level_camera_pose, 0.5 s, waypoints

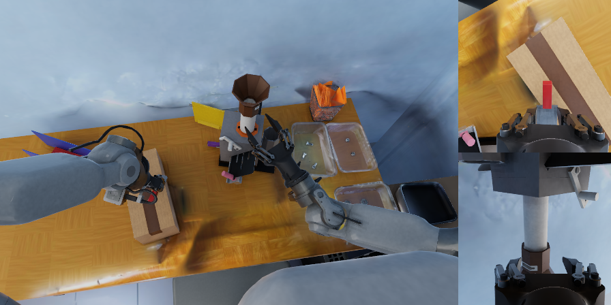R 76 714 441, -56 -29 78, -81 1 -58, 70. L -207 836 302, 9 98 16, -96 4 27, 34. Camera 990, 0 90 44, 100 0 0
R519678360444471578419501442070 L448709326509598516404504527034

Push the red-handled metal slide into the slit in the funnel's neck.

R507679334427489567432517429072 L469693337509598516404513474028
